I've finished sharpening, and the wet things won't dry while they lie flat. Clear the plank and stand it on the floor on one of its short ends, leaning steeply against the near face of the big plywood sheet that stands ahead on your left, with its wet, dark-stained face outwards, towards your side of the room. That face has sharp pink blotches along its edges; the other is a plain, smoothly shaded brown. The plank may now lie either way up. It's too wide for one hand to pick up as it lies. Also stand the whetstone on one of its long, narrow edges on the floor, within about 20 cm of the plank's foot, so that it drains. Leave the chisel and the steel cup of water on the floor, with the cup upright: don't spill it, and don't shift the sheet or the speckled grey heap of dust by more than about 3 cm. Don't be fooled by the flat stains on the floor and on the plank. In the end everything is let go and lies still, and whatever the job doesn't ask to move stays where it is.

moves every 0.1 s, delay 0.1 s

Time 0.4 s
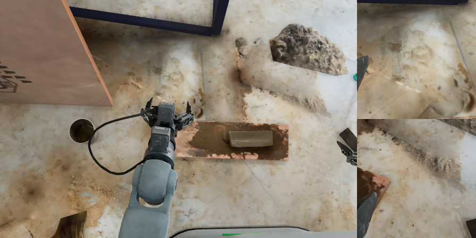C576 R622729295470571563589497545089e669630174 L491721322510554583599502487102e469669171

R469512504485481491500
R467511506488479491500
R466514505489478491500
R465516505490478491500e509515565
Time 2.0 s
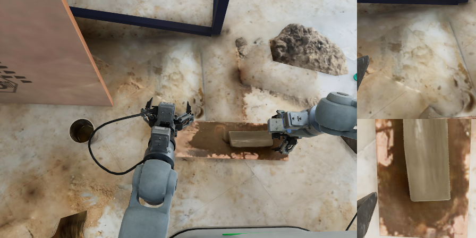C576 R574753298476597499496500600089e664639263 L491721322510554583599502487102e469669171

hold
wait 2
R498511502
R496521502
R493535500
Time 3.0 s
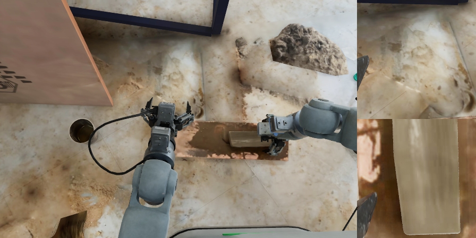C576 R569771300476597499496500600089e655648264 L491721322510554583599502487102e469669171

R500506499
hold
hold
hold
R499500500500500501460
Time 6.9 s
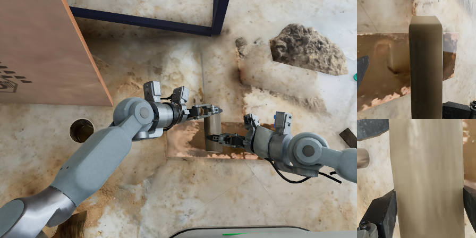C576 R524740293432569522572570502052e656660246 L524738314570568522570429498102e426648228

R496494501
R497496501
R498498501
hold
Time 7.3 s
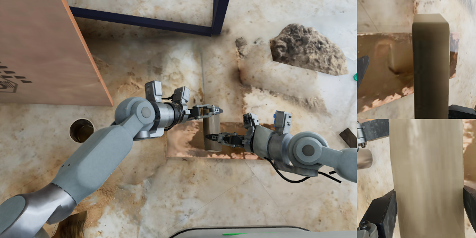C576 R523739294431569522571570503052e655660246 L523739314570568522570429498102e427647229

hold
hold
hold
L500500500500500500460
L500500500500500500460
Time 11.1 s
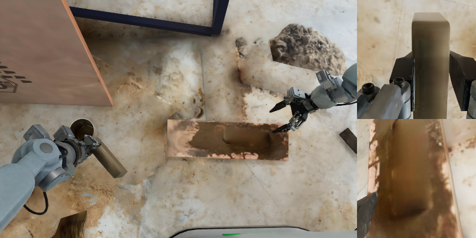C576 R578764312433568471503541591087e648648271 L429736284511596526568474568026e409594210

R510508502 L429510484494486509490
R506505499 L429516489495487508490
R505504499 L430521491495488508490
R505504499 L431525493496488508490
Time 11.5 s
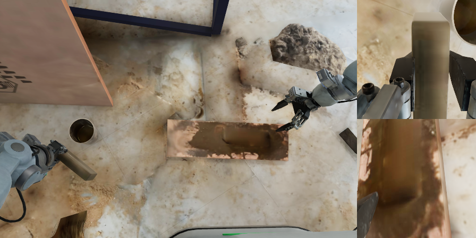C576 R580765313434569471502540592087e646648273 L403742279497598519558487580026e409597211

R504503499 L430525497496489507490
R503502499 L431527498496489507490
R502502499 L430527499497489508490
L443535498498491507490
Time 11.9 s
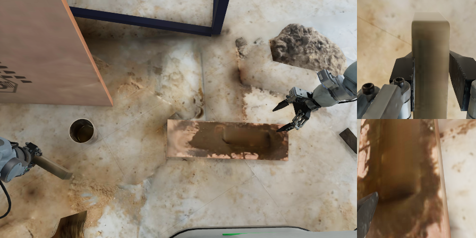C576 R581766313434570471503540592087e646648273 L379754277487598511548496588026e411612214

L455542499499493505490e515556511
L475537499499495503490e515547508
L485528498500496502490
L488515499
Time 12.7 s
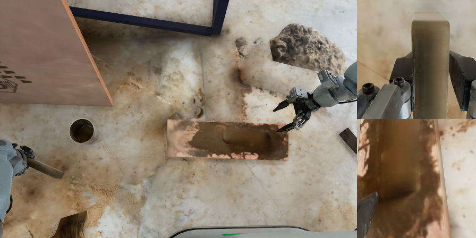C576 R581766313434570471503540592087e646648272 L369772277483598509542499591026e417633219

L494497500
L494497500
L494497500
L496498499
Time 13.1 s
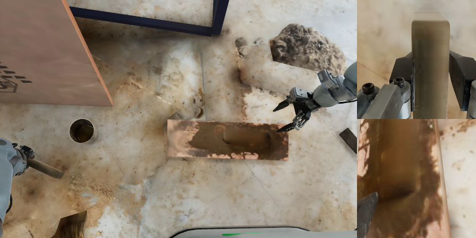C576 R581766313434570471503540592087e646648272 L368772277482598509543499590026e417633219

L498499500
hold
hold
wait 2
L500500500500500500529
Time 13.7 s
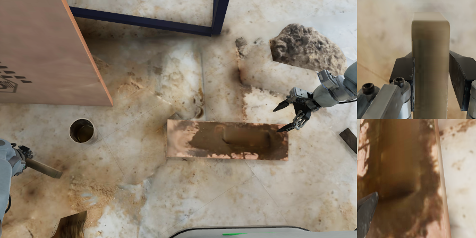C576 R581766313435570471503540592087e646648272 L368772277482598509542500591026e416632219

L500499500500500500529
L501488499500500500522
L503477499500500500506
L513461499501501499500
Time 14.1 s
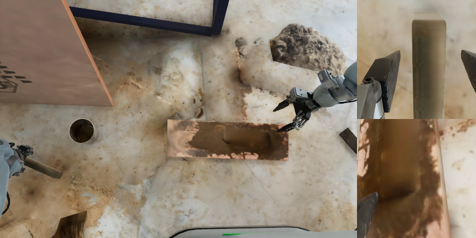C576 R581766313435570471503540592087e646648272 L367766277481598509542500591053e414626217

L526453499502503498500
L547462498504507497500
L565475496506508495500
L577487491506509493500
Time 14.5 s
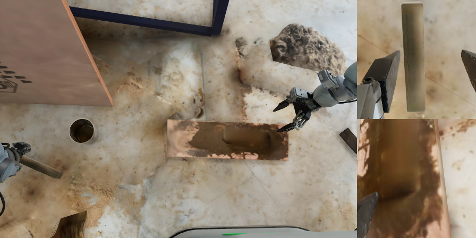C576 R581766313435570471503540592087e646648272 L381750278484597518546492588053e409607212

L575491489505510494500
L575493490506510494500
L574493491507509494500
L573499491507510493500
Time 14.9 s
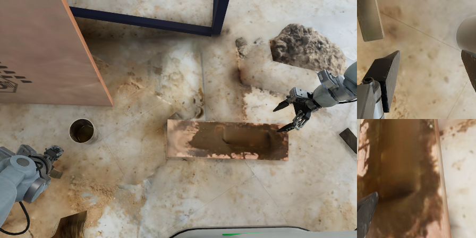C576 R581766313435570471503540592087e646648272 L409745277493595530556479580053e409596211

L574504492508511493500
L572511493509511493500
L573516493509512491500
L570520493509512491500
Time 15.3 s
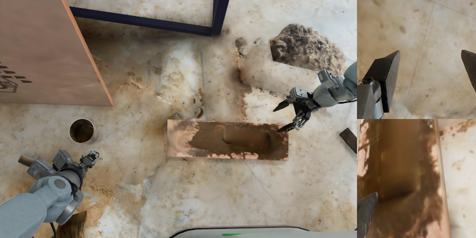C576 R581766313435570471503540592087e646648272 L433747277506591542565465568053e409598211

L566522495510511492500
L566523495510511492500
L563523495510512493500
L563523495511512493500e513551483
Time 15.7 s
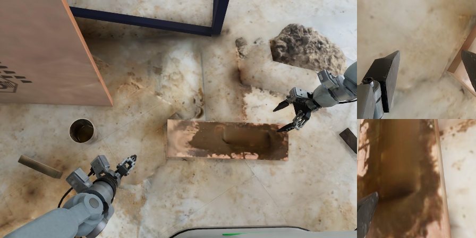C576 R581766313435570471503540592087e646648272 L465756278526580554571446545053e412616208

L562523495511511493500e517553481
L557522497510509493500
L554521500510509494500
L543518499507508495500
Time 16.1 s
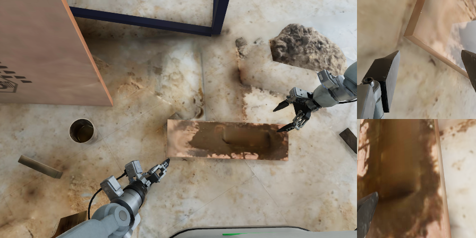C576 R581766313435570471503540592087e646648272 L490764278543566561570433523053e418635204

L532514498505506496500
L514508500503503499500
L505504498
hold
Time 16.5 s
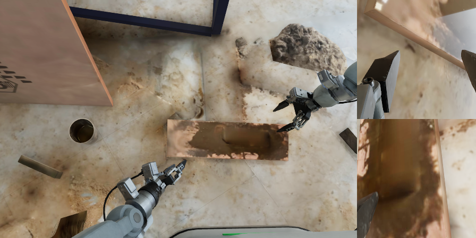C576 R581766313435570471503540592087e646648272 L498767278548562562569430516053e422643203

hold
hold
hold
R500507500500500500471 L501508500500501500460
R500514500500500500471 L501515501500501500460
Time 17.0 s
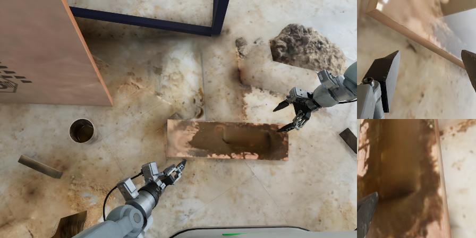C576 R581767313434570472503540592079e644650273 L499768278549562561570430516042e423644203

R500521495499500500479 L500521504500501500460
R502525493499500500494 L500525507500502500476
R502517487 L499518513499501500491
R502508484 L498508517
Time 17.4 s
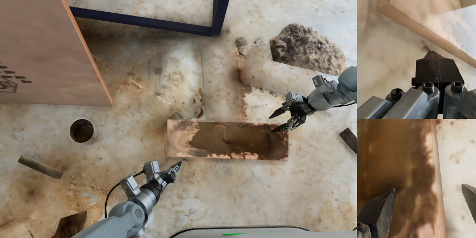C576 R580775310434570471502540592059e640653272 L499777280550562560570430515000e427650205

R503502485500503500500 L498501526
R501499486500506500500 L498500533501499500500
R502498489499510501500 L496498540501497500500
R501497491499513501500 L496497542501497500500
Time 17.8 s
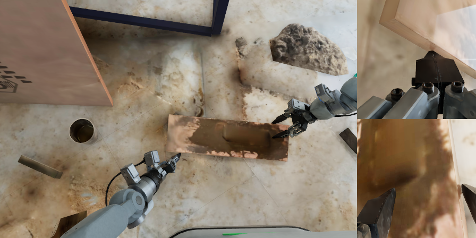C576 R582776306432570478511540591059e647653267 L498778291549563560570430516000e429653208

R500499492499508501500 L498497530e507508503
R499498490500508501500 L499497530501498500500e508509503
R499498491500513501500 L500499533500497500500
R501498489499511501500 L501497532
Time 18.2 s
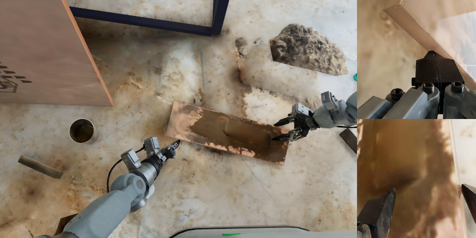C576 R583776304429570490527539588059e655651260 L498778302548563561570430518000e432656211

R499498487499511501500 L502496534501497499500
R497498487500514501500 L503499535500497499500
R498498486499509501500 L504497529
R495498484499510501500e512501475 L504496530501497500500
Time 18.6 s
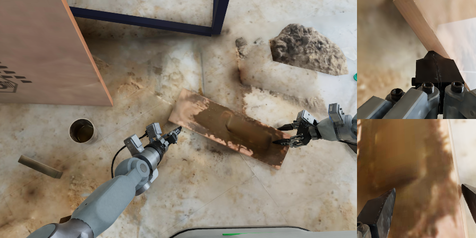C576 R584776300429570501540540582059e663650250 L500777314546562563569430519000e436660217

R494498485500515501500e515500468 L507499532500497500500
R493498478499517501500 L513496538501497499500
R490498475499517501500 L511496537501497500500
R485497475499517502500 L512497533501497500500
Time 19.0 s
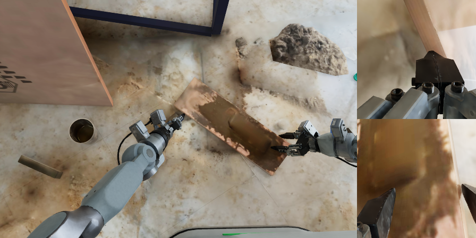C576 R583776295432570519560539570059e668649240 L503778326543563564569431522000e441664222

R483497473499517502500 L513497531501497499500e519513510
R480497474499516501500 L515497528500497499500e519513509
R478497473499516501500 L514498526500496499500
R476497476499516502500 L514497524501497499500
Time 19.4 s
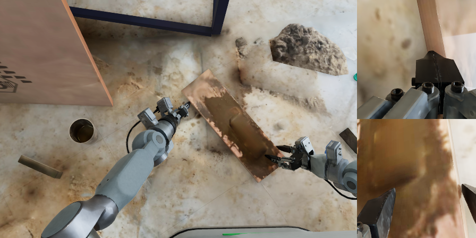C576 R578776287439571537576538553059e669651230 L508778337541563566567430525000e448668227

R475497477499515502500 L513497521
R478497483499511502500 L509498515500498500500
R481497487499508502500 L507498511
R499490499500504501500e502498489 L498492503
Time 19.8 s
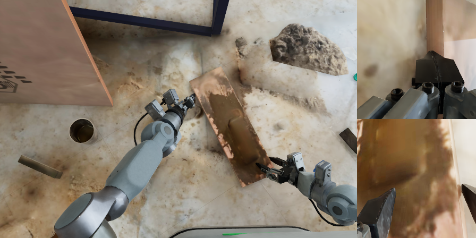C576 R570776280446570546584539538059e668653224 L512778343539563567567431527000e450670229

R511481507e511487493 L488485497
R510482524 L487484486
R499486534 L494486478
R492486538 L500487474
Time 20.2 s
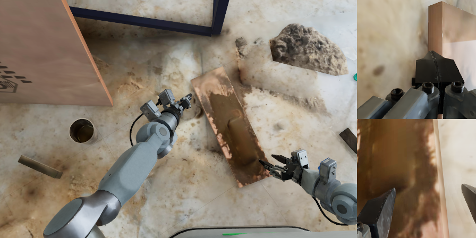C576 R573771285446571546584540537059e669652224 L508773338539563567567431527000e446668225

R490489538 L505490474e491497476
R486492538 L510494473e495499477
R485494538 L514495471
R492496527 L508496481
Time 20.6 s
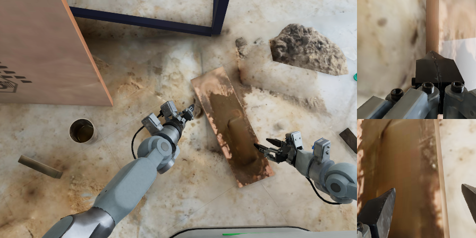C576 R567768299445570546583541538059e666655228 L511770327539563568566430527000e443666217

R493496527e491509505 L508497480
R490497530e488511507 L510497475
R486493537 L513498469
R493495525 L509498479
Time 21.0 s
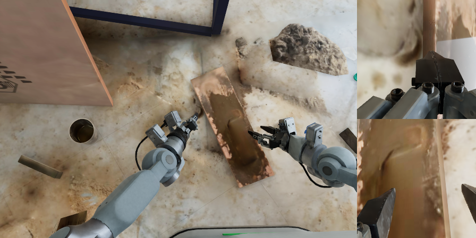C576 R563767310445570546583540538059e662658232 L515769318539563568566430527000e441665212

R496496519 L508497482
R496499515 L507497481
R494497516 L509499478e500499484
R496497514 L507499482e501500486
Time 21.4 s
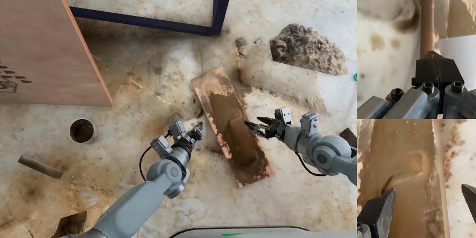C576 R561766316446570546584540538059e659660235 L518769311539563567567430526000e441665208

R497497511 L505497488
R498497507 L505496492
R500498503 L503497493
L502498493
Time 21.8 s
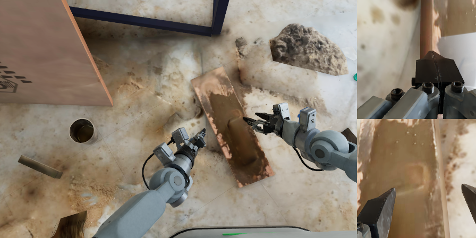C576 R560766318446570546584540538059e658661237 L520768307539563568566430526000e441664205

L502499493
L503499492
L503499492
L502500494
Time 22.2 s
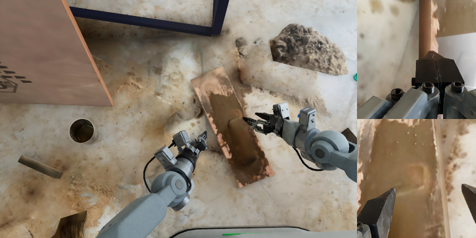C576 R560766318445570546583540538059e658661237 L521767304539562568566430527000e441664203

L500500497
hold
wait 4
R499513500 L503512501
R498525499 L505525503
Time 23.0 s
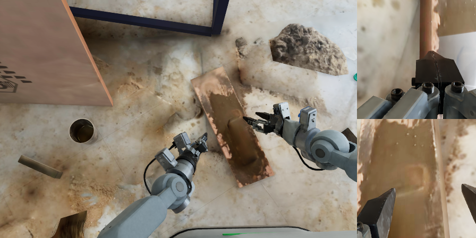C576 R560767319445569547583540538059e657662237 L522769304539562568566430526000e442665203

R491526494500501500500 L512526505
R484522491 L517521508
R480512488 L520509508501500499500
R482503488499499501500 L517500507
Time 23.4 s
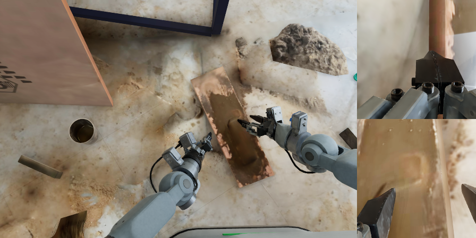C576 R555775317446569547584541537059e652666237 L528776306540562568566429526000e448670206

R479497487499497503500 L516494505501501498500
R472494484498496505500 L522488506502502496500
R471491484499496504500 L523486506502503495500
R470487484500496502500e495505494 L523485506502503495500
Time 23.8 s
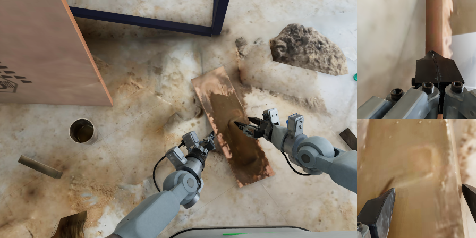C576 R554775316446570547584540537060e651666236 L528777307539562568566430526000e450671206

R469480482501496498500e497504493 L523484506503502495500e507504498
R467473482502497496500 L521483507503502495500e506504498
R465469482503496496500 L521484507503502495500
R464470480503496496500 L521483507503502495500
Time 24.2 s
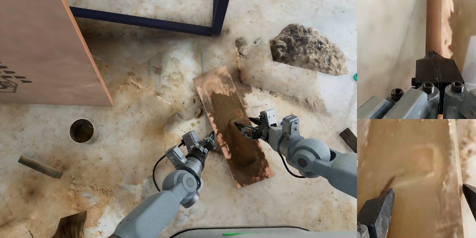C576 R554769315456574550589527538061e651667235 L528776307539562568567430526000e450671206

R463473477502496494500 L520485506502502495500
R461475476502496493500 L518486506502501495500
R458475475503495493500 L515487506503501496500
R456476474503495493500 L512489505503501496500
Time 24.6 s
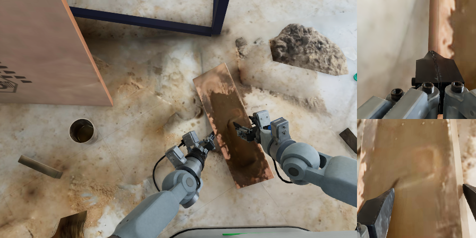C576 R551761313470577556592508539061e648669235 L528777306539562568566430526000e450671205

R456479474501496495500 L510491504502501497500
R457481474500497498500 L507493504502501497500
R459484474499497500500 L506493503502501497500
R460487474498497500500 L504494502501500498500
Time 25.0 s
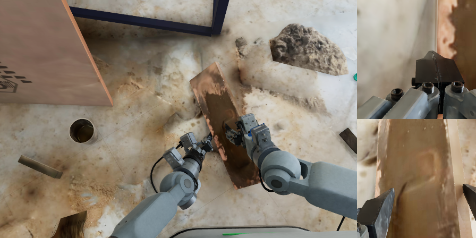C576 R542753310477577560592497539061e641673235 L526778305539562568567430526000e450671205

R463492476498497500500 L503494502
R465495477499498500500 L502495502501500499500
R470498479499498499500 L502495502
R474501481 L503496502
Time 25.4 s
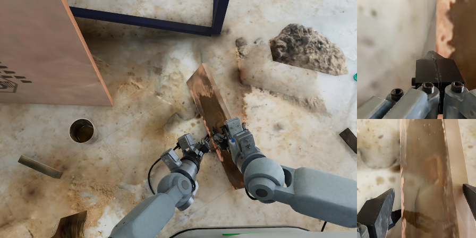C576 R531747306478576561592494539061e633677236 L524779304539563568567430526000e449670204

R482505485498499499500 L503496503500500499500
R488506487e490502509 L503496504
R490507488499499498500e493500511 L503496504
R492507489 L502496504
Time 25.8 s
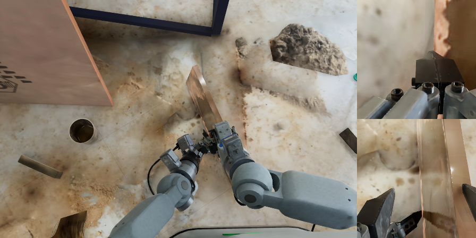C576 R525746304479576561592493539060e627678237 L524779304539563567567431527000e449670204

R492507490 L502496504
R495507491 L502497504
R495507492 L502497503
R496507492e495499508 L502498503
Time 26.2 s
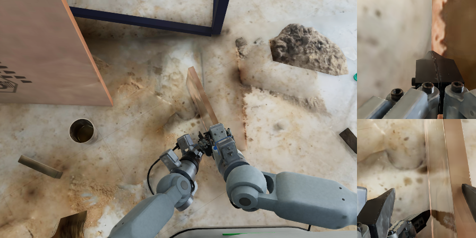C576 R522746303479576561591494540059e625679239 L524779304539563567567430526000e449670204

R499507493e497499508 L502498503
R502507495 L502498503
R502507495 L501498503
R502507495 L501498502
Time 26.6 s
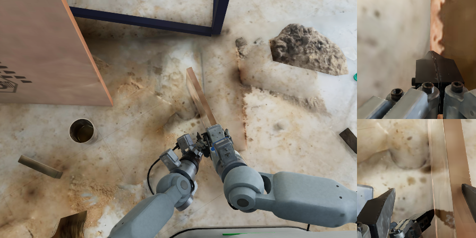C576 R521746302479576561591493540059e624678240 L524778304539563567566430527000e449670204

R502507495 L501498502
R502507494 L502499501
R502507494 L501499501
R502507494
R502507494
R505489498500500499460 L489488495500500500540
R509472502500500500460 L477477490500500500540
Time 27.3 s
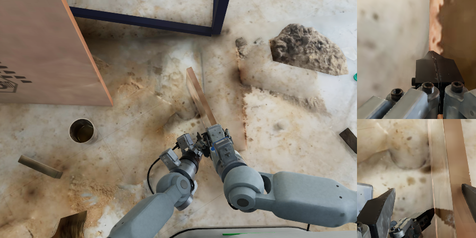C576 R522746302480577561591492540048e627677240 L523776305540562568566429526008e445667204

R525467508500499502460 L471463486494502506540
R542472512501498502471 L473455485488503510527
R554482512500498501483 L490443495487505511515
R552485510500497502500e556466504 L498445497485506514506
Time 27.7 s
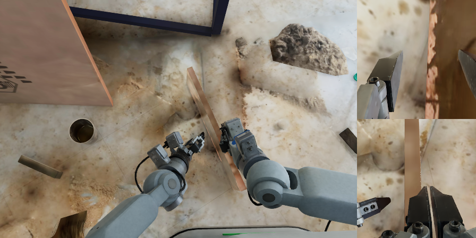C576 R537736305477577559590495542000e642670241 L512761299533577555575443534053e435659204

R554486512501497501500e555461503 L505447503484506514500e500502522
R554487511500497500500 L506452506484506515500e512514529
R548488509 L513462509485505514500
R545487511501498501500 L518471512485505514500
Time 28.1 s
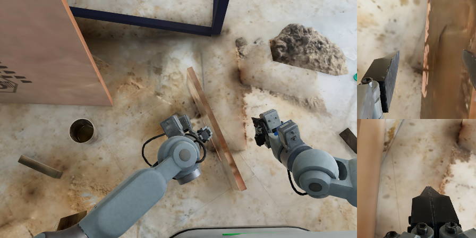C576 R560732310474577558589495546000e662655241 L515742300518593531587471539054e438660218

R533491507 L522485510485506514500
R527493506 L523495512486505514500
R511495502 L516501508489503511500e513477582
R503498501 L506501510493503510500e502463575
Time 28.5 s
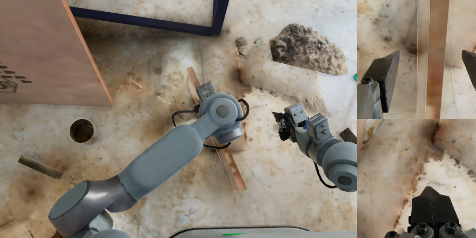C576 R571730312473577558588495547000e671646238 L528737303505599510593491536054e450665242

R497499500 L494504506496502508500
R498499500e501497504 L492504503499500504500
R498499500e501497503 L493505496
L494504496
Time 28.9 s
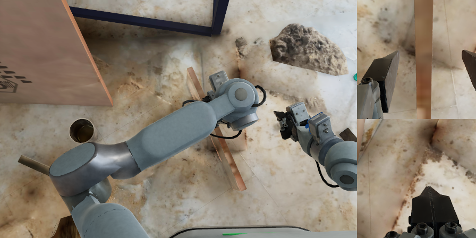C576 R570729312472577558588496547000e672645239 L528737305500600508594497535054e450658256

L493505496
L493505495
L495503497
L497502498
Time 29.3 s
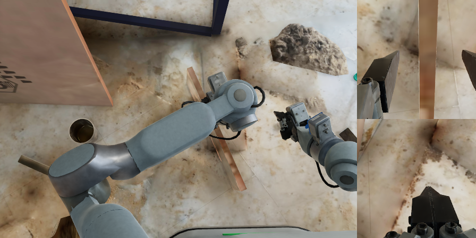C576 R570729312473577558588496547000e672645239 L526738304499600507594498535054e450658256

L498501499
hold
hold
hold
